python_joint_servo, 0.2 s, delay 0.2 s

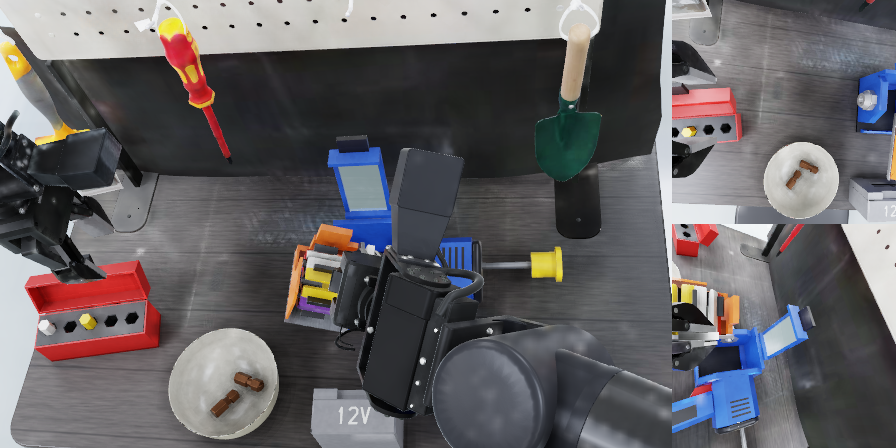R joints -46 -42 81 -102 -106 0 -43, 496 -57 192, 63 32 -70, 2 -92 -40, 7. L joints -47 38 -60 -75 -13 32 -71, 525 252 160, 3 -20 -98, -99 -13 -1, 50. Camera 154 -200 856, 49 23 -84, 12 -97 -19
right.servo_j([-0.807, -0.739, 1.420, -1.784, -1.857, -0.001, -0.747])
right.gripper.move(0.007)
left.servo_j([-0.827, 0.663, -1.052, -1.301, -0.218, 0.562, -1.245])
left.gripper.move(0.050)

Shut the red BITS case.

right.servo_j([-0.895, -0.670, 1.442, -1.708, -1.858, 0.100, -0.856])
right.gripper.move(0.000)
left.servo_j([-0.834, 0.642, -1.048, -1.101, -0.212, 0.439, -1.203])
